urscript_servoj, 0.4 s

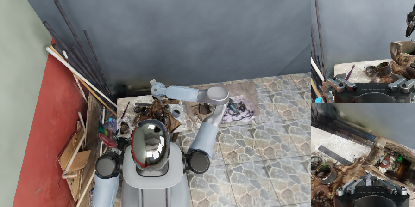R joints -138 -64 101 98 149 -38 64, 541 -41 200, 36 -2 -93, 42 -89 18, 11. L joints 125 -80 -35 -134 -10 -6 4, 292 206 160, 95 -15 -28, -15 -99 2, 103. Camera -121 -19 1339, 47 0 -88, -1 -100 -1
servoj([-2.4094, -1.1229, 1.7683, 1.7021, 2.5999, -0.6555, 1.1198]) # right
rq_move(228) # right
servoj([2.1768, -1.3897, -0.6086, -2.3451, -0.1672, -0.1062, 0.0728]) # left
rq_move(0) # left

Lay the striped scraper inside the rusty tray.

servoj([-2.3075, -1.0415, 1.5443, 1.6206, 2.1521, -0.7255, 0.6561]) # right
rq_move(255) # right
